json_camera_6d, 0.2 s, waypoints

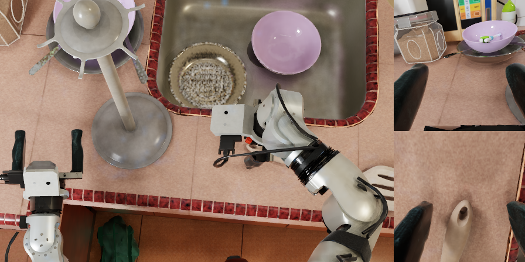R 98 20 950, -19 29 94, 10 -94 31, 66. L -249 10 883, -6 -95 31, 99 0 17, 73. Camera 933, 0 -30 -95
{"right": {"position": [0.098, 0.020, 0.950], "rotation": [-0.977, -0.154, -0.146, 0.102, -0.945, 0.311], "gripper": 0.066}, "left": {"position": [-0.249, 0.010, 0.883], "rotation": [0.159, -0.313, -0.936, 0.986, -0.005, 0.169], "gripper": 0.073}}

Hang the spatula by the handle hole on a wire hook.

{"right": {"position": [0.110, 0.021, 0.947], "rotation": [-0.962, -0.231, -0.143, 0.180, -0.937, 0.301], "gripper": 0.060}, "left": {"position": [-0.249, 0.010, 0.882], "rotation": [0.159, -0.313, -0.936, 0.986, -0.005, 0.169], "gripper": 0.073}}
